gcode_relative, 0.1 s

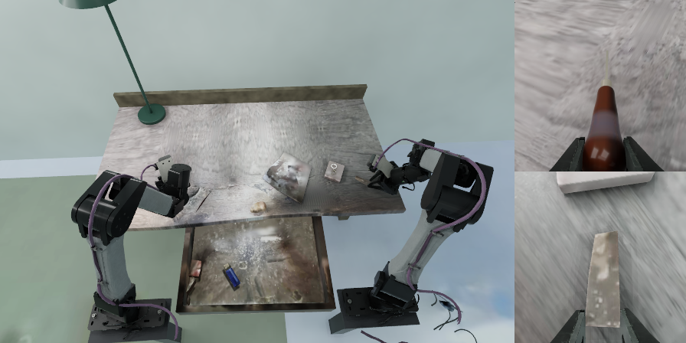R 379 -434 40, 32 47 -83, 84 -55 1, 20. L 451 292 42, 81 39 -44, 44 -90 0, 21. Camera -135 1 884, 57 -3 -82, -5 -100 0

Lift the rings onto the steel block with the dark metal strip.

T1 G91 G1 X0.3 Y-0.1 Z-5.5 A0.0 B0.0 C0.0 S0.0
T2 G91 G1 X0.2 Y-0.1 Z-4.8 A0.0 B0.0 C0.0 S0.0
